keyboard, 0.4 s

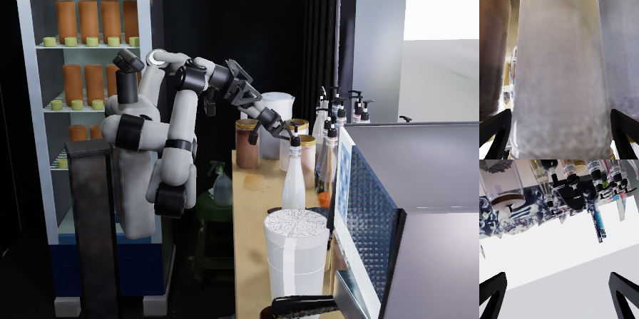R 36 348 1508, 85 38 36, -26 -30 92, 89. L 170 613 1945, 74 65 15, -19 0 98, 86. Camera 767, 0 34 94, 100 0 0

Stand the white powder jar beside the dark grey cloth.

L> a5 r3 s2 e1 x27
